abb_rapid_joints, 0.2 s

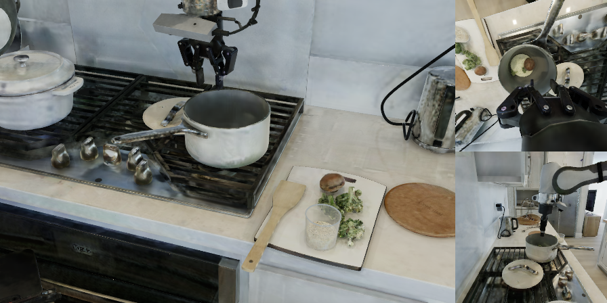R joints 17 19 4 -85 -2 109 -13, 640 229 212, 6 1 -100, -54 84 -2, 46. Camera 198 -799 724, 36 77 -53, 90 -43 0
MoveAbsJ [16.6,19.1,4.0,-85.2,-2.5,108.6,-12.7], vmax, fine, tool0;
g_MoveTo 45.8;

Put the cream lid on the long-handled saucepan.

MoveAbsJ [19.0,20.8,5.2,-84.8,-1.9,112.4,-8.9], vmax, fine, tool0;
g_MoveTo 46.5;
